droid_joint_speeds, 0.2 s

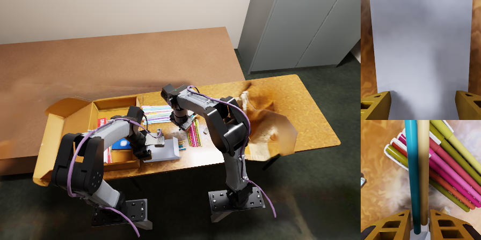R joints 30 114 84 -58 5 76, 333 -53 62, 6 -6 -100, -72 -69 -1, 14. L joints -16 93 49 -42 18 73, 245 105 41, -1 -31 -95, -100 1 1, 60. Camera -128 -14 854, 53 -3 -85, -10 -99 -2

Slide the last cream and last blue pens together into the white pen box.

[0.09, 0.02, -0.10, 0.03, 0.03, 0.58, 0.90, 0.00, -0.01, 0.00, -0.01, 0.00, 0.00, 0.35]
